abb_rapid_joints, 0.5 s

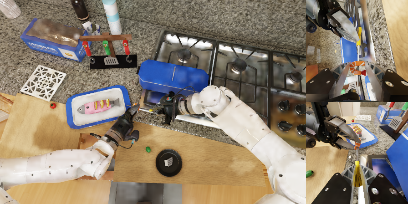R joints 14 -40 -30 -88 69 9 45, 472 -49 59, 10 74 -67, 99 -13 0, 11. L joints 10 -30 26 -130 10 47 11, 476 32 72, 85 -44 -30, -23 20 -95, 38. Camera 174 -56 849, 40 2 -92, 5 -100 0
T_ROB_R: MoveAbsJ [14.2,-39.9,-30.3,-88.2,68.9,8.9,45.4], vmax, fine, tool0;
T_ROB_R: g_MoveTo 10.6;
T_ROB_L: MoveAbsJ [9.8,-30.4,26.4,-130.4,10.4,47.0,11.3], vmax, fine, tool0;
T_ROB_L: g_MoveTo 38.4;

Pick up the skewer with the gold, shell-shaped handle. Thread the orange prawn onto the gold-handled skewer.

T_ROB_R: g_MoveTo 0.0;
T_ROB_L: MoveAbsJ [10.3,-31.8,26.0,-130.3,10.2,48.0,11.3], vmax, fine, tool0;
T_ROB_L: g_MoveTo 26.9;
